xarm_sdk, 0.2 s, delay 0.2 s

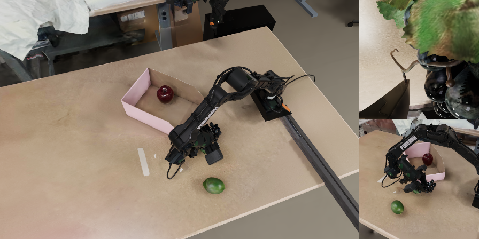R 278 104 58, -65 -16 -74, 10 -99 13, 35. Camera 535 447 878, -16 -50 -85, -95 31 0
arm.set_servo_cartesian([278.1, 103.5, 58.4, 169.8, 41.0, -1.2])
arm.set_gripper_position(367)

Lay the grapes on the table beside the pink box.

arm.set_servo_cartesian([272.1, 106.7, 52.7, 169.0, 31.5, 0.1])
arm.set_gripper_position(473)
